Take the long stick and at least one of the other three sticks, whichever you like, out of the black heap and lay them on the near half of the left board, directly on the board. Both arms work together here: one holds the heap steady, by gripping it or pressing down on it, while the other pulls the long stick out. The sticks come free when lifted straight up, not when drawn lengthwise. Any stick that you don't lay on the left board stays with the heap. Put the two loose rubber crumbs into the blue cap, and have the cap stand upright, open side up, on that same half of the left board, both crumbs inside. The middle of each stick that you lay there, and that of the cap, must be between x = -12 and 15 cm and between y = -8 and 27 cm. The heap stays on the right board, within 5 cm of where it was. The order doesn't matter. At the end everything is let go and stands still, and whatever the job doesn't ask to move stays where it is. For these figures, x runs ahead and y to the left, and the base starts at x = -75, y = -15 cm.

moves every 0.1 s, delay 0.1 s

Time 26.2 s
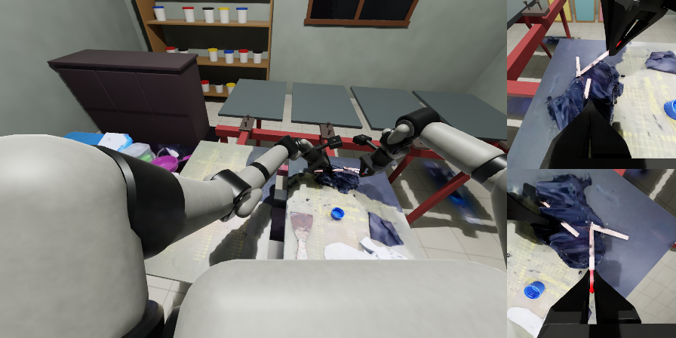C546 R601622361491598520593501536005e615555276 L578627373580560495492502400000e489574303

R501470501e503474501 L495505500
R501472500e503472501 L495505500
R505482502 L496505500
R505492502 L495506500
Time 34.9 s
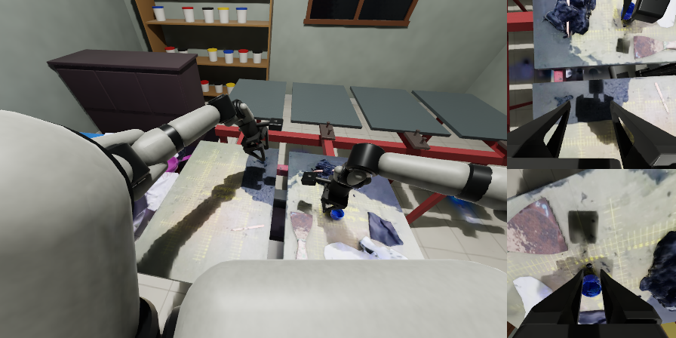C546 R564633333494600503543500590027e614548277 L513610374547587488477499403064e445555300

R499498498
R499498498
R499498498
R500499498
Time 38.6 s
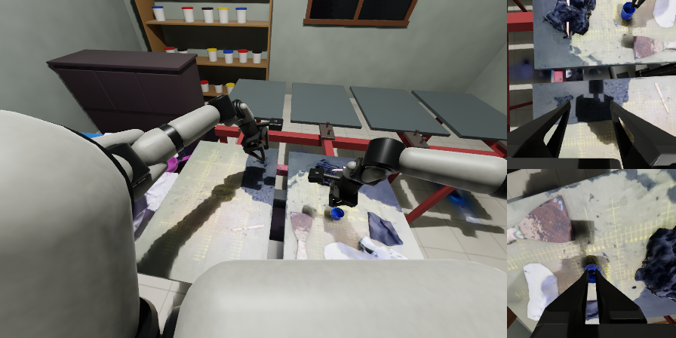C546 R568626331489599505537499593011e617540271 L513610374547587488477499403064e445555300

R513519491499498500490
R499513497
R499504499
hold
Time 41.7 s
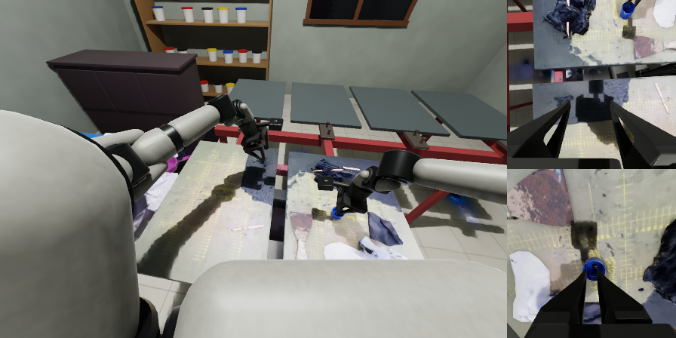C546 R573630330486599503534502594016e619538267 L513610374547587488477499403064e445555300

R535492522499519496506
R532498521499518496506
R529500523499518497500
R528501522498519497500
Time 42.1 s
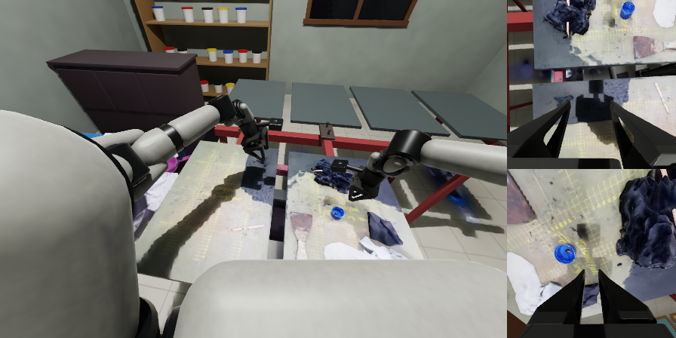C546 R586626339491599505557501582021e619537269 L513610374547587488477499403064e445555300

R527504520498518498500
R524507519498516498500
R516515511499510499500
R505522504499505499500
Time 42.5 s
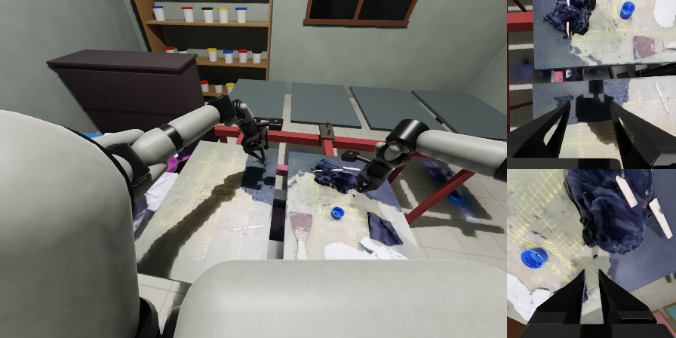C546 R597628348495600505575500567021e617542274 L513610374547587488477499403064e445555300

R500517499
R500506500
R502498502
R503498502
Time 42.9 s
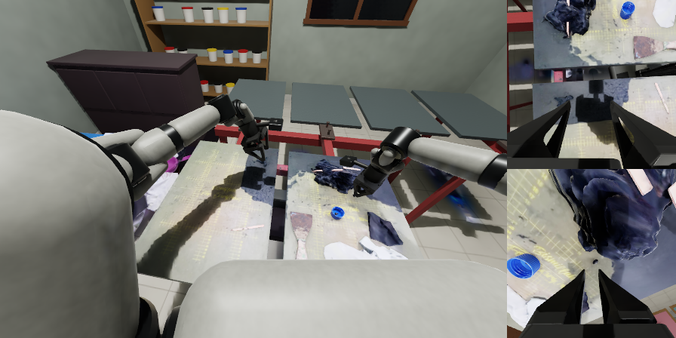C546 R597634347495600503577502564021e616546276 L513610374547587488477499403064e445555300

R503498502
R503498501
R502498501
hold
hold
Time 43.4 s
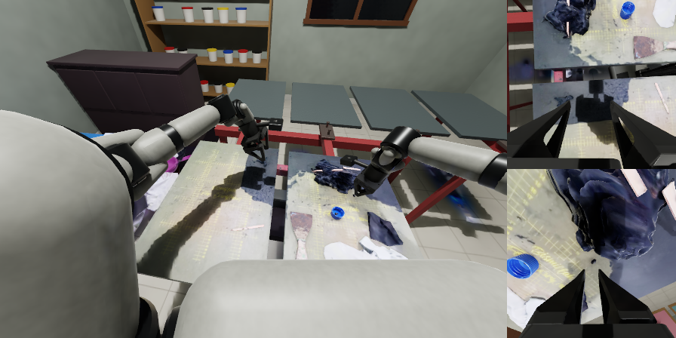C546 R597633348496600504577501564021e616546276 L513610374547587488477499403064e445555300

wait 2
R501506500
R501511501
R501514500
R498516499
R497511500
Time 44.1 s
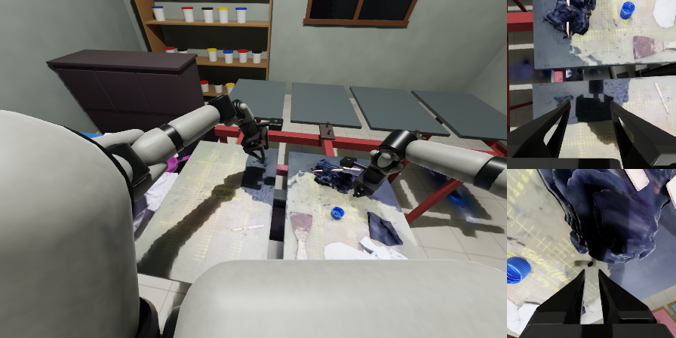C546 R598637348497600504577500564021e615548276 L513610374547587488477499403064e445555300

R497505501
R496501503
R495500503
R496502502
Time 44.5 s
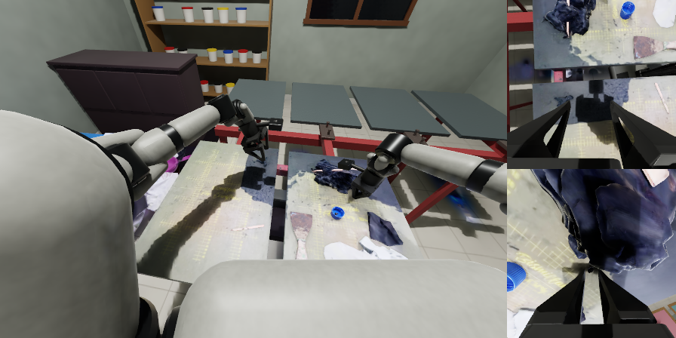C546 R598639349497600504577500564021e614550277 L513610374547587488477499403064e445555300

R497503501
R499503499
R499501499
R498501499
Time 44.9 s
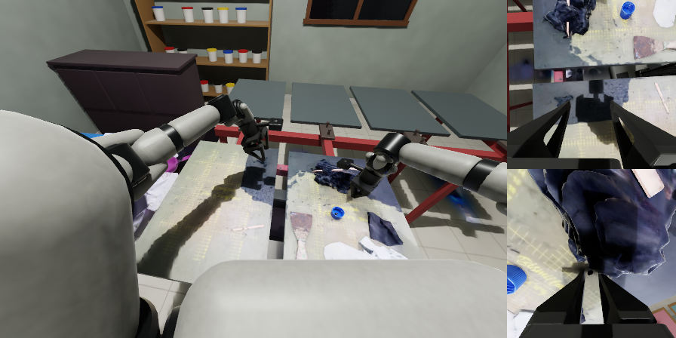C546 R597639350497600504577500564021e614550278 L513610374547587488477499403064e445555300

R498502499
R499502499
R499501499
R499501500500499501485
R499501500501499501485
R498501498500500501494
R497501497
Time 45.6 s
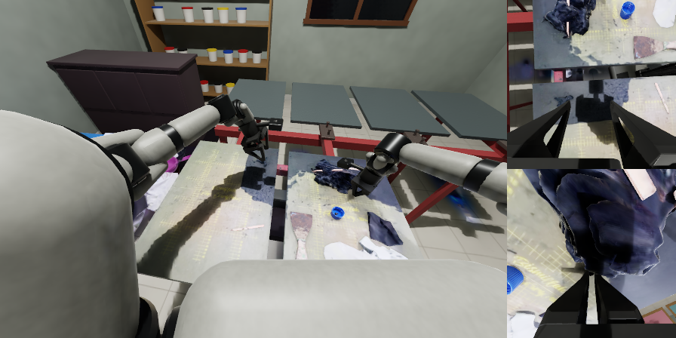C546 R598639351497600505576499564008e614550278 L513610374547587488477499403064e445555300

R497501497
R497501497
R498489497
R499477497
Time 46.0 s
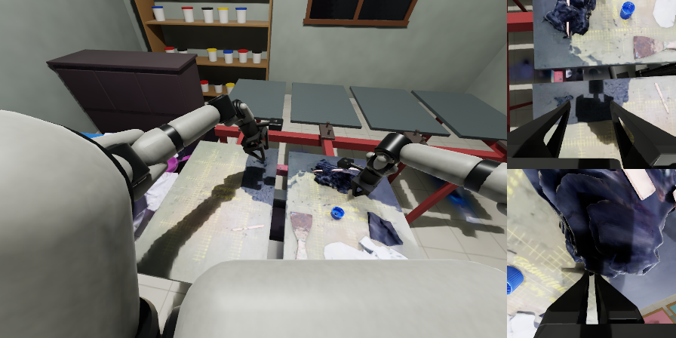C546 R597639350496600505576499564008e614550277 L513610374547587488477499403064e445555300

R494466493500495499500
R490460489502490499500
R479472482502485500500
R478487478503482500500
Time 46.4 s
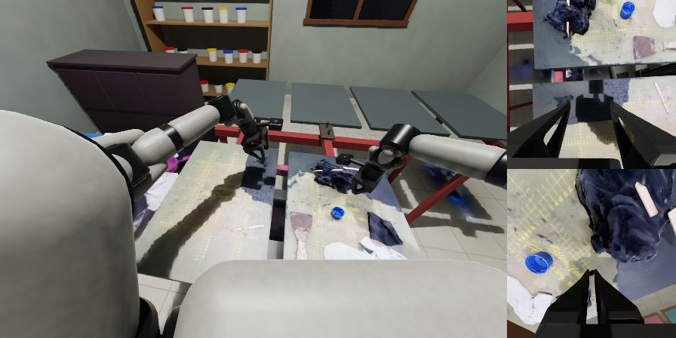C546 R591629345494600504569501572008e617543274 L513610374547587488477499403064e445555300

R476495477503481501500
R476496477502481501500
R477497480503482501500
R476498481503482502500
